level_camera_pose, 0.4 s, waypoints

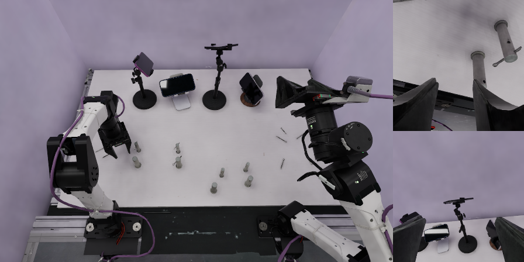R 246 464 423, -10 -28 96, 93 30 19, 86. L -287 876 443, -1 100 -2, 90 2 43, 43. Camera 960, 0 85 52, 100 0 0
R561616356490472596593530519086 L428719361499600498590502543043

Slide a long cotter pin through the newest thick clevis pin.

R561616356489472595593530519087 L424717365500600500565500576043
